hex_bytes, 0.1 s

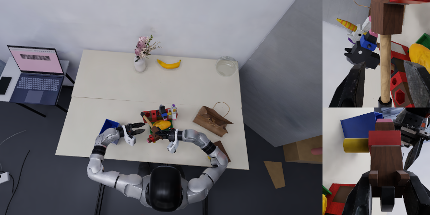R -7 898 189, -95 30 10, -27 -93 27, 26. L -86 909 227, 92 26 30, -8 85 -52, 38. Camera 1124, 1 93 35, 100 -1 0

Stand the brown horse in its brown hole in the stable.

8048007FF800800800FFF7FC80989681481B7F5883
